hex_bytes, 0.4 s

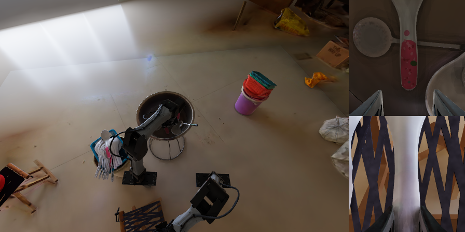R -90 990 -148, -45 88 -17, -32 2 95, 25. L -48 813 438, -18 97 18, 93 11 35, 47. Camera 1352, 0 85 52, 100 0 0

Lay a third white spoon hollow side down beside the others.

78A76F96C7F1924821FFF7E6813A1B8328387F781D
